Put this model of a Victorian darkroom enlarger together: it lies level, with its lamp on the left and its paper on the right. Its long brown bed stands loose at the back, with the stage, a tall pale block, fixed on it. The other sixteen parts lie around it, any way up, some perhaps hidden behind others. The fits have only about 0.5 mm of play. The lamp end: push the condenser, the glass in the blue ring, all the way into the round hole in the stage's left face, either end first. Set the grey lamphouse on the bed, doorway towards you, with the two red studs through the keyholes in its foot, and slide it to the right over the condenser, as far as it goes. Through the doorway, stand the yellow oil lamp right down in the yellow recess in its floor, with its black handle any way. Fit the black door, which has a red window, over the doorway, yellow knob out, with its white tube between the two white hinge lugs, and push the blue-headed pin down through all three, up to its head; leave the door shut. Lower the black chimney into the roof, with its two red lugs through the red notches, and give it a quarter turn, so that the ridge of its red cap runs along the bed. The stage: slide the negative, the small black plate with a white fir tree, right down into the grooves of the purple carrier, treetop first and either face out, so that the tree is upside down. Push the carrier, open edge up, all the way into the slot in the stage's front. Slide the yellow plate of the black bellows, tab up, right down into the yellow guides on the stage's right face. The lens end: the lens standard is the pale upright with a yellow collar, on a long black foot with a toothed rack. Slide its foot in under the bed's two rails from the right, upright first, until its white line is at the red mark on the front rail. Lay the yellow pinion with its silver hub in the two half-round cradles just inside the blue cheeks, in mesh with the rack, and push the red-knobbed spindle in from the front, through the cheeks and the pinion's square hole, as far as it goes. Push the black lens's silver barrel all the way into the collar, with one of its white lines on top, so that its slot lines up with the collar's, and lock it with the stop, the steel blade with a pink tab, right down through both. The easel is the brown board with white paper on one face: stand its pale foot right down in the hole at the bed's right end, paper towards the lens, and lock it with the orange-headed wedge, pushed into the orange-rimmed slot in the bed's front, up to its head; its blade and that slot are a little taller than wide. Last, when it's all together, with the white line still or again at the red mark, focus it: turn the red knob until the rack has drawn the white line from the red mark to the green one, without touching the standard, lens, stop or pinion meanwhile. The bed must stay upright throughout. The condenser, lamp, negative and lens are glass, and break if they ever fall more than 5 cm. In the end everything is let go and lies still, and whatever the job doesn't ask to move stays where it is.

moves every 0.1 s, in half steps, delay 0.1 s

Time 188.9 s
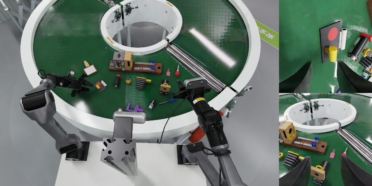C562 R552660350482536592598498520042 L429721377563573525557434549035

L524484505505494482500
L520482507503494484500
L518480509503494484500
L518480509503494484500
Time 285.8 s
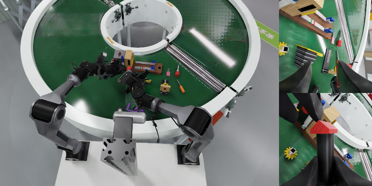C562 R497690380487547588569441542022 L481689388569558544559420512037

R519522513503508486490 L522460463499512486500
R519522513503508486490 L522460463499512486500
R519520511503506488490 L520464465499512488500
R514514509504506490490 L517472469500510492500
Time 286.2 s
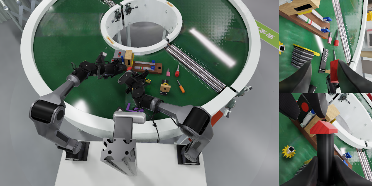C562 R498692381490546588567438541022 L481687387571555544557418511037

R510508506502504494490 L511486479498508496500
R506502504 L505496488
L502500496
hold
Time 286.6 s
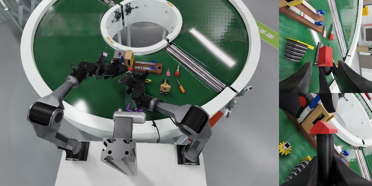C562 R499693381493546589566435539022 L483684384574553540555417509037

hold
hold
hold
L510506510502500498500
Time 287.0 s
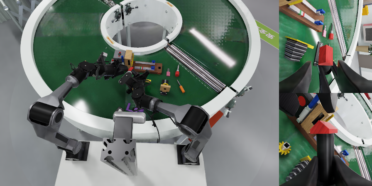C562 R499693381493546589566435539022 L483684383574553540555417509037

L523512515504502498500
L523512515
L523512517
L519508521506498498500
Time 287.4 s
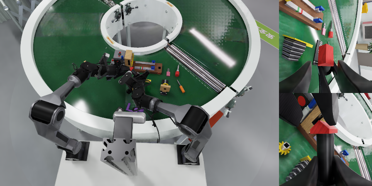C562 R499693381493546589566435539022 L486686384576553538554416509037

L519508521506498498500
L517508519
L511504516
L511502514
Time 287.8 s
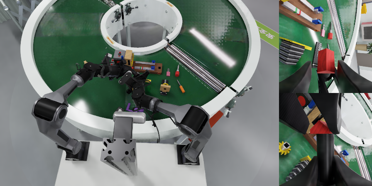C562 R499693381493546589566435539022 L489688385576552539553416508037

L513502515
L515504515
L513502513
L508500510
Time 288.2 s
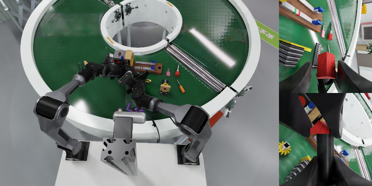C562 R499693381493546589566435539022 L491689386576552539553416508037

L504496508
L502496508
L502496508
L502496508
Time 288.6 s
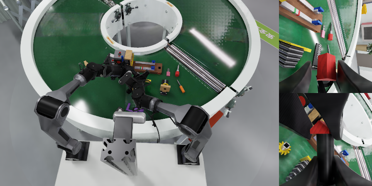C562 R499693382493546589566435539022 L491690387576552539553416508037

L502496506
L502498504502500500463
L500498502502500500463
L500498500500500500476
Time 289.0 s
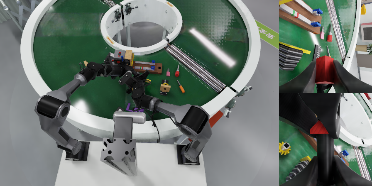C562 R499693382493546589566435539022 L491689388576551540553416507024

L500500500500500500477
L500500500500500500477
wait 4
R500500498500500500515
R500500498500500500515
R500500498500500500512
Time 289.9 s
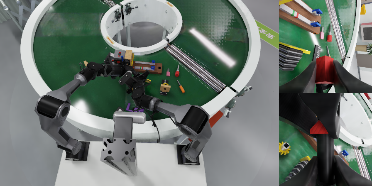C562 R499693382493546589566435539029 L491689388576551540553415507024

hold
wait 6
R499494486
R501488474
R506478454
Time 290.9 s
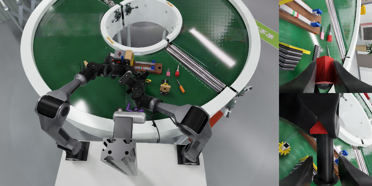C562 R499692381493545589566435538035 L491689388576551540553416507024

R507474438
R529470439490502504500
R550470448482504509500
R544482466484504507500
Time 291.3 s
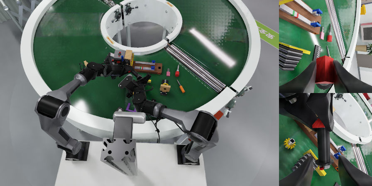C562 R501686371492547588568438539035 L491689388576551540553416507024

R553492477484504511500
R563500483483504515500
R565502485483504519500
R561498483485502525500 L498490500500502504490
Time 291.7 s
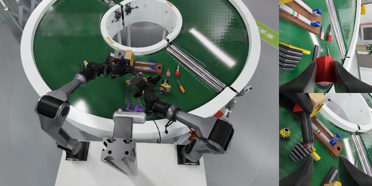C562 R513681367494553585575447539035 L491689388576551540553416507024

R557496481487502529500 L496480500502502508490
R543498484489498527500 L496478498502502508490
R541492484493498528500 L498476504507506514490
R541488482496498532500 L500470510511508520490
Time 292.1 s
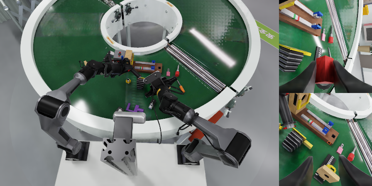C562 R527678363492557582584460536035 L491687389574554541556418506024

R527488487499498530500 L500472510511508520490
R523482487504498532500 L501476524513506523490
R525474487508498536500 L500476540519504529490
R514476491508496532500 L498480540517502525490
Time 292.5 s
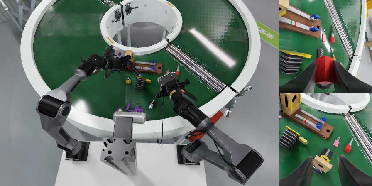C562 R539674358489556582592474530035 L492682391570559540565424497024

R512466493514498531500 L496474550521500525490
R516458493518500533500 L497468560525498527490
R510458498517498529500 L497468556525498523490
R508454500519498527500 L495462566531496523490
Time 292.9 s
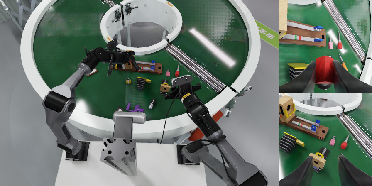C562 R548669353486551585596486524035 L492679398563565543575436487024

R510448502523500527500 L494454576535494526490
R500456510521498523500 L493458564531492521490
R497460514521498519500 L487456571533490522490
R497460516521500517500 L482450581539488524490
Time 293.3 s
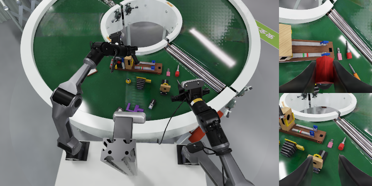C562 R553664348484545588598494521035 L493676408554567551583449480024

R493466522519500513500 L472452589543486530490
R487472529515498511500 L464454586544482532490
R482478533513496511500 L455460574539480530490
R482480535513496511500 L451462564537480528490
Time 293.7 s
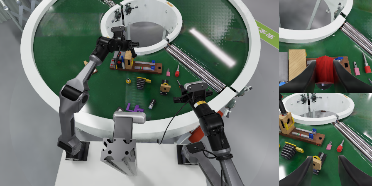C562 R554662346484542590598494520035 L490676419539568562592467478024

R482480535513498511500 L444466551535480526490
R484478535513500511500 L442468543533482524490
R486478533512500509500 L440474535533484522490
R489476527512498507500 L443476527531486521490
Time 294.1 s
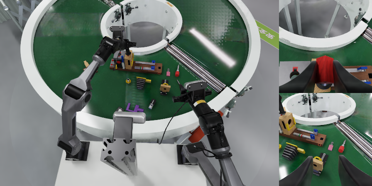C562 R554663348483541589598497520035 L482679425522568569597483485024

R491476518512498505500 L457464522531492515490
R493478512512498503500 L463462516527494513490
R498482506510500502500 L467468514525496513490
R500488504 L467472512523498513490
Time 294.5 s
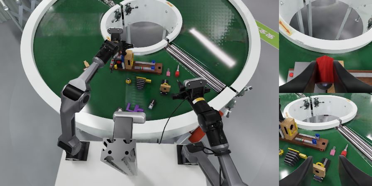C562 R552661350482538591598498521035 L477682426514566574599490491024

R500496500 L471474511523500513490
L477464513522502509490
L479470513520502509490
L479474513518502509490
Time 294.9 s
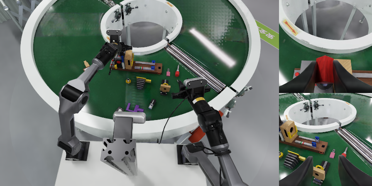C562 R552660351482536591598498521035 L474683426511565575599493492024

L479480511518502509490
L479484511516502509490
L479484511516502509490
L480484511515502511490
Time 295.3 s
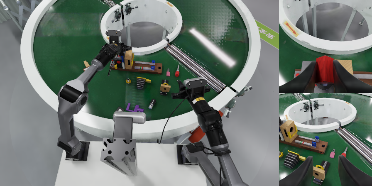C562 R552660351482536591598498520035 L474683426511563577599493492024

L480484511513502511490
L482484511513504511490
L482484511512504509490
L482484511512502509490
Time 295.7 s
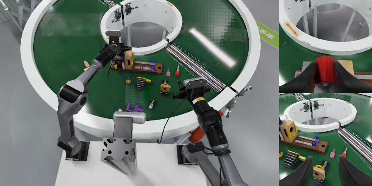C562 R552660351482536591598498520035 L473683426511562577599493492024

L484484511510502510490
L488484509508502508490
L494484506506502504490
L500486504
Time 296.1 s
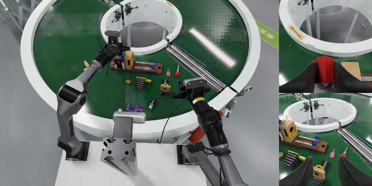C562 R552660351482536591598498520035 L471683427508561579600498491024

L504486502
L506486500
L506488500
L504488500
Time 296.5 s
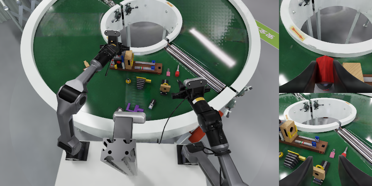C562 R552660351482536591598498520035 L471683427508560579600498491024

L502490500
L502492500
L502492500
L502494500
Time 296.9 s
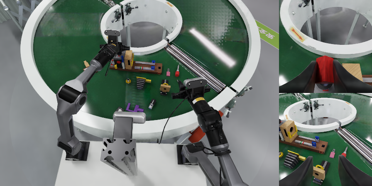C562 R552660351482536591598498520035 L471682427508560580600498491024

L502496500
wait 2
L502500500
L504502500502502498490
L504502500
L502504500
L500510498
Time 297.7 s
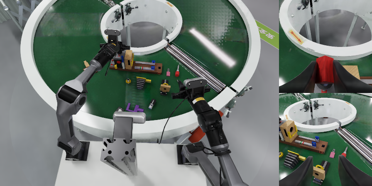C562 R552660351482536591598498520035 L471681428510558581599498490024

L498512498
L498510498
L500506498
hold
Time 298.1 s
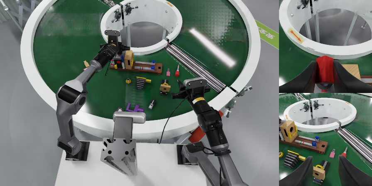C562 R552660351482536591598498520035 L471682427510559580599498490024

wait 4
L500500500
L500504500
L500506500
L500508500
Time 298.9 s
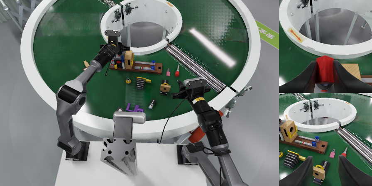C562 R552660351482536591598498520035 L471683427510559580599498490024

L500510500
L500510500
L500508498
L500512500
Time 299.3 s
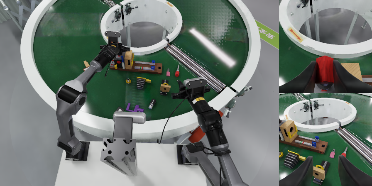C562 R552660351482536591598498520035 L471684427510559580599498490024

L500516502
L500512502
L500510502
L500508502
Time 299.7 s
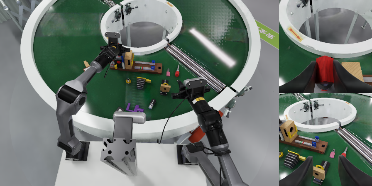C562 R552660351482536591598498520035 L471685427510558581599498490024

L500508502
L500508502
L500508500
L500508500
L500508502
L500506502
L500504500
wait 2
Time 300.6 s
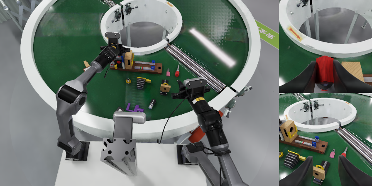C562 R552660351482536591598498520035 L471685427510558581599498490024

L502500500500504500490
L502498500502510500490
L504496500502520500490
L504496500502528500490
L504496500502532500490
L504496500502536500490
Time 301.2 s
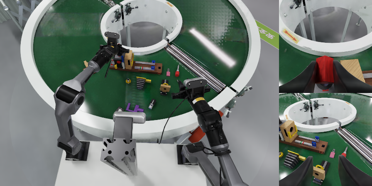C562 R552660351482536591598498520035 L471685427518558579598499479024

L504496500502536500490
L502496500502536500490
L502498500502540498490
L502498500500542498490
